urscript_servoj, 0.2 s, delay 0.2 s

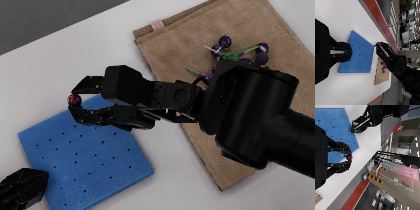R joints -30 -22 43 -96 -12 35 15, 572 31 94, 61 62 -50, 78 -59 23, 25. L joints -20 42 -30 -87 12 16 -52, 489 145 27, 28 -73 -62, -94 -34 -2, 0. Camera 236 38 745, 36 -19 -91, -46 -89 0
servoj([-0.5159, -0.3808, 0.7521, -1.6733, -0.2127, 0.6159, 0.2639]) # right
rq_move(189) # right
servoj([-0.3522, 0.7297, -0.5170, -1.5162, 0.2110, 0.2838, -0.9093]) # left
rq_move(255) # left

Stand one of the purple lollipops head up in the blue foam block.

servoj([-0.5053, -0.3915, 0.7524, -1.6746, -0.2130, 0.5995, 0.2629]) # right
rq_move(255) # right
servoj([-0.3461, 0.7308, -0.5273, -1.5014, 0.1956, 0.2939, -0.9006]) # left
